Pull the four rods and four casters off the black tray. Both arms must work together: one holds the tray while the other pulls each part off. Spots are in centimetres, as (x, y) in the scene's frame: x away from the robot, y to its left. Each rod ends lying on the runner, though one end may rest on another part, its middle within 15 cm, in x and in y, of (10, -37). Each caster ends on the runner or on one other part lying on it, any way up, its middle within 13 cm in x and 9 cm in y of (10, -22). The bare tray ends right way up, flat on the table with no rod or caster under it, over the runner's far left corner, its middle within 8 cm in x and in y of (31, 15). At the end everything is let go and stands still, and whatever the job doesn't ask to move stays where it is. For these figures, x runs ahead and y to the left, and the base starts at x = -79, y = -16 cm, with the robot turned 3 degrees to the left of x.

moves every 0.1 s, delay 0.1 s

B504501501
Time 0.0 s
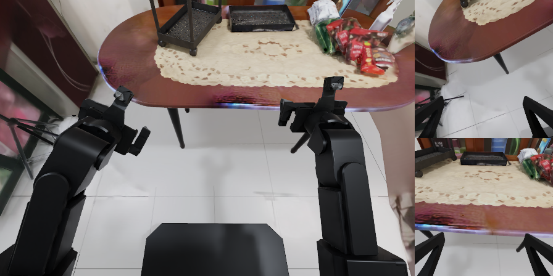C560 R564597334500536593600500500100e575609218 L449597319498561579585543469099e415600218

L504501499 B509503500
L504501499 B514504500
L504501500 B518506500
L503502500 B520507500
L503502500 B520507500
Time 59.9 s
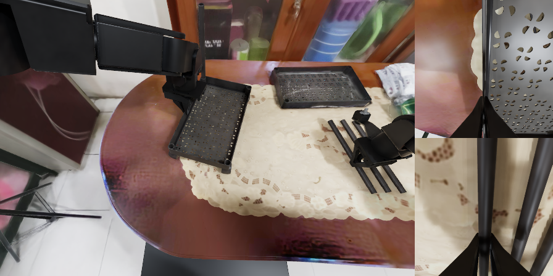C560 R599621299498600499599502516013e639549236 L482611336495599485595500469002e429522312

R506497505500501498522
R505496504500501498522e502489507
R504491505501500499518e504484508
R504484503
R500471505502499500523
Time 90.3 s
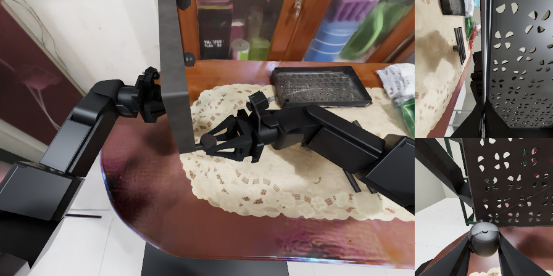C560 R496583294403498474474518595032e607576271 L484584323600501491501400500002e405590254

R510501507483500494490
R510504507482500493490
R510505506483500493490
R509503507485501493490
R507502506492501496490
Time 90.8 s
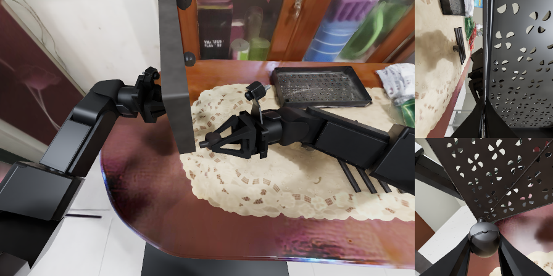C560 R499583295404498472475549583032e609569276 L484584323600501491501400500002e405590254

R506501504
R504499505
R504499505
R503499505
R503499505
R504499505
R503499505
R503499505
R504499505
R503499505
R503499505
R504499505
R508499506
R513499508
R527501513
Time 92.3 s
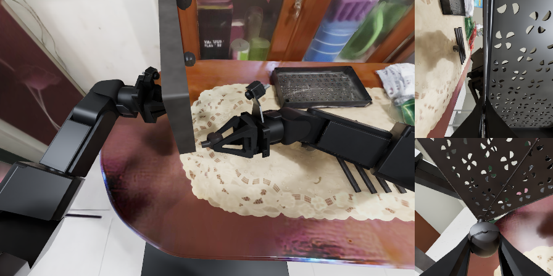C560 R500583295404498471475553581032e611567276 L484584323600501491501400500002e405590254

R539501517501503498490
R552509518505506491490
R559512515508508487490
R560513509512508483490
R555511504513508483490
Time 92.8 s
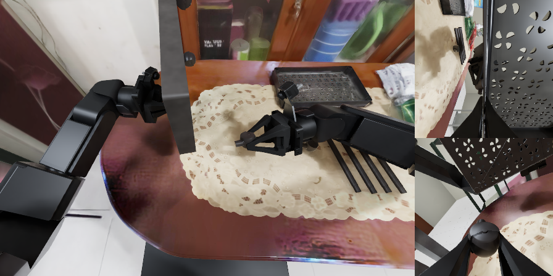C560 R520589299404514477486550586032e622558270 L484584323600501491501400500002e405590254

R548509496513507484490 L500500495
R547511493513507484490 L500500490
R548513491512506484490 L501499482500501500499
R548511494512507484490 L501497475
R547511495512507484490 L499495474e497504479
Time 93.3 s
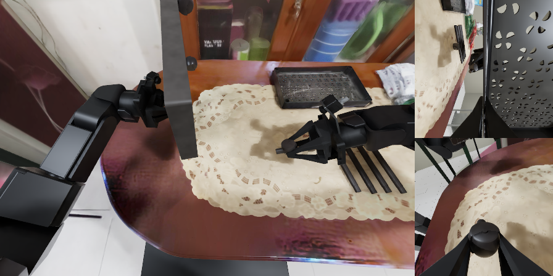C560 R545599299412548496510528596032e636545254 L485585319600500491500400501002e404591251

R547511492512506484490 L497494475501502500499e497504479
R545514492511506484490 L499493476
R542516492510506485490 L501493475
R525521493506503491490 L499495474
R511524493502501497490 L497495474
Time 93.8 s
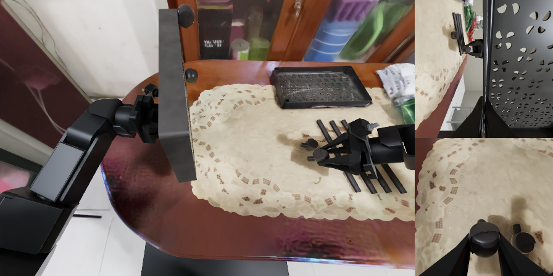C560 R568609297430570517526502597032e642534242 L485585307599500490501400501002e403593242

R502521498 L498494475502501500499
R502518499 L498494474
R503512499 L499494479
R504509499 L499494483501502500499
R503505498498501499522 L499494491
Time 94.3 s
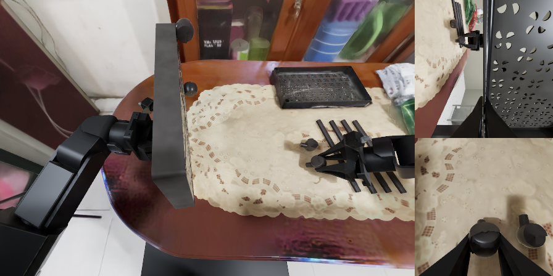C560 R569615297431570519526500597032e642536241 L485585297599501489501400501002e400592233

R503503499498501500522 L498494496e501501496
R502495499499501501520 L498495498e502502496
R502490500 L500495498
R499474501 L501496497
R497460503500499502500 L501496497
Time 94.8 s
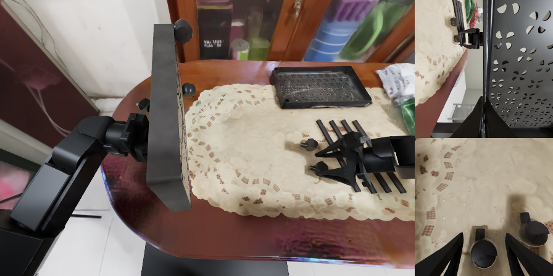C560 R569615296432571518527502596053e642536242 L484585296599502488502400501002e400592232

R482447514503496507510 L501495498
R470444525505496511510 L501495498
R459448528505494514506 L501496499
R453451527504492516500 L500497499
R454452529504493516500 L500497499
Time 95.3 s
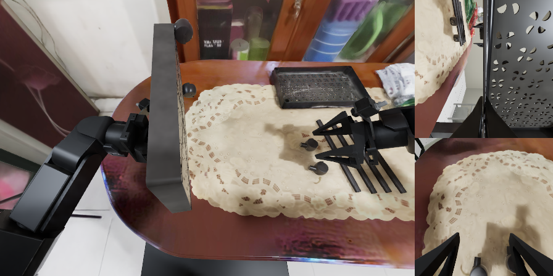C560 R557594302421560512519505598062e641535245 L484585296599502488502400501002e400592232

R460454532503495515500 L500497499
R463455532503495515500 L501497499
R462455533503495515500 L501497499
R461454532502496515500 L501497499
R461455532502496514500 L501498499
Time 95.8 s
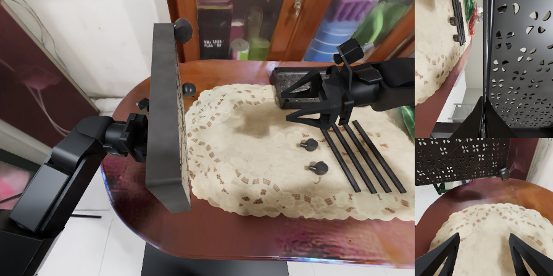C560 R535573314407536503506506600062e632545262 L484584296599502488502400501002e400592232

R461456530502495514500 L501498499
R461455530502495515500 L501498499
R461458529501495515500 L500498499
R461461527501495514500 L500498499
R460469522501497511500 L501498500
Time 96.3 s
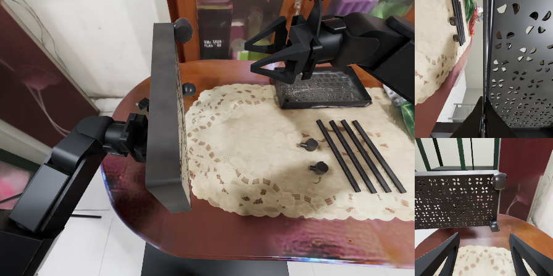C560 R514553326401513493493503600062e618550281 L484584295599502488502400501002e400592232

R459474516501498509500 L501498500
R461484507501499507500 L501498500
R463490504501500504500 L501498500
R475493501500499503500 L501498500
R485495500
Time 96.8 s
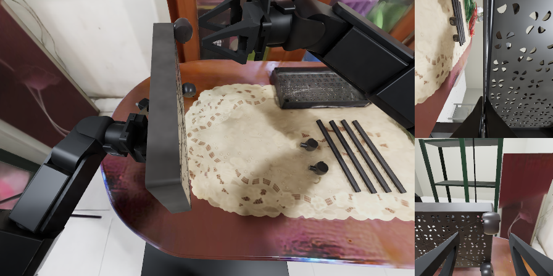C560 R493546329401501488488501599062e602554293 L484584295599502488502400501002e400592232

R495498504
R501498505
R502498504
R502498504
R502497504
R502498504
R502497504
R502498504
R502497504
R502498504
R502497504
R502497504
R502497504
R499498504500501501492
R497500504500501501492
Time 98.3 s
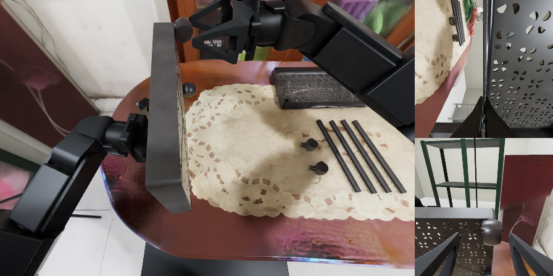C560 R491545329401500488488501599060e599555294 L484584295599502488502400500002e400592232

R491504504500501501495
R487506504
R489505504
R492506503
R498506503
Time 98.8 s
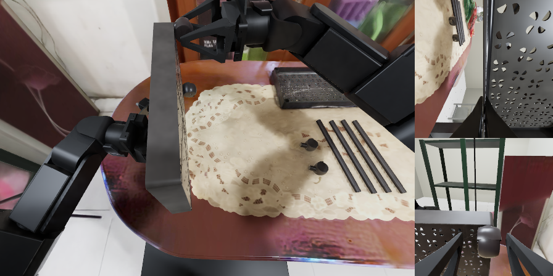C560 R486546330401500488488499599054e596556296 L484584295599502488502400500002e400592232

R500505503
R500503502498501500460
R500503502499501500460
R500502500499500501460
R500502500499500501475
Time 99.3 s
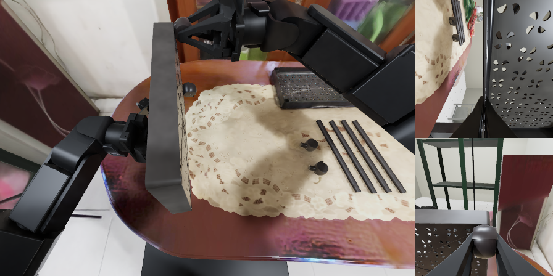C560 R485547331401500489489500599025e595556296 L484584295599502488502400500002e400592232

R502503501500501501475
R504503501501501502475
R507503501504502503490
R509504501506502504490
R511503501509503504490
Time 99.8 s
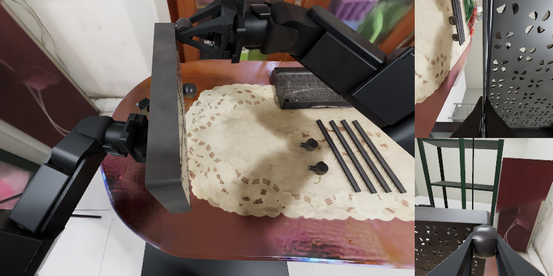C560 R486547331401497490490494599025e595558295 L484584295599502488502400501002e400592232

R511503501512503504490
R512502500514503505490
R512501501516503504490
R508500500508501503490
R507500499509501502490
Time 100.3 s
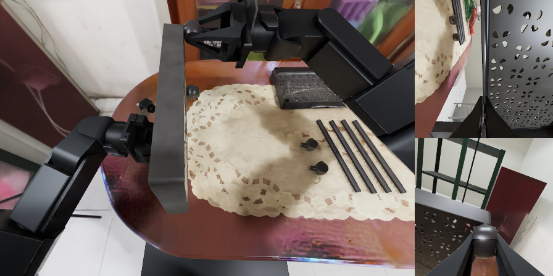C560 R489548332400494493495469595025e596563292 L484584295599502487502400500003e400592232

R508501500515502503490
R510500500517502503490
R509500500517502503490
R508500499516502502490
R508501497515502502490
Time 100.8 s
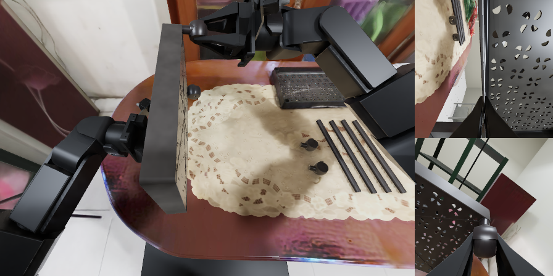C560 R492548333401492493499443582025e597565290 L484584295599502488502400500002e400592232

R507501497509501501490
R505499496
R504498497
R504498497
R504498498
R504498498
R504498498
R504498498
R504498498
R504498498
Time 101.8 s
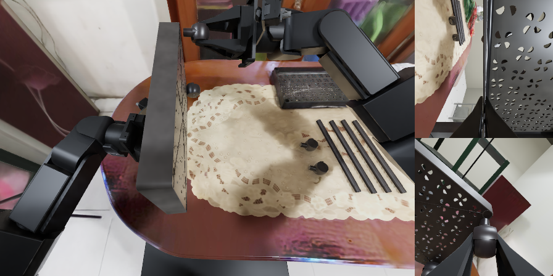C560 R492549333400493493500434575025e598566289 L484584295599502488502400500002e400592232

R503500498
R502500499
hold
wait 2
R507500500
R512500500
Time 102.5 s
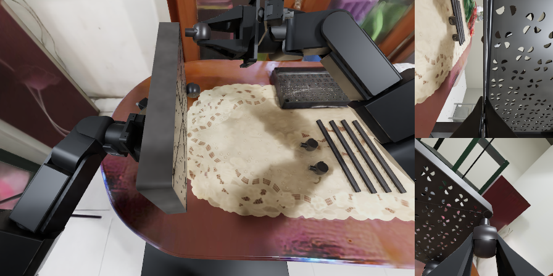C560 R493548332401492494500434575025e599566288 L484584295599502488502400500002e400592232

R527504501499501499490
R537508500498502499490
R545522492493506493490
R545533483487509488490
R539540474486509486490
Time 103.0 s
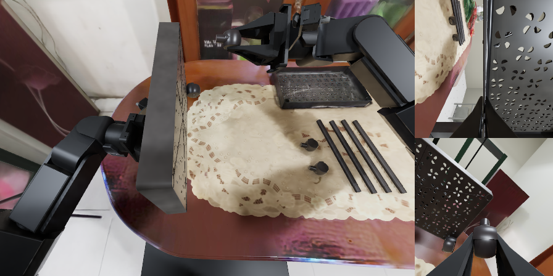C560 R509554331400498500502440580025e610563279 L484584295599502488502400500002e400592232

R534540472486509485490
R530538470486509486490
R530539470486509485490
R530542469484508485490
R529542469484508485490
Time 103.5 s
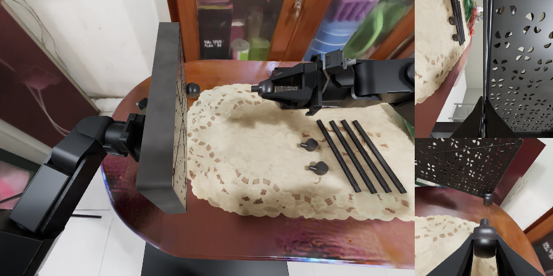C560 R527573319405526516506463593025e627559260 L484584295599502488502400500002e400592232

R530542470484509485490
R529542468484509485490
R529542468483509485490
R529541468483509486490
R528541471485509486490
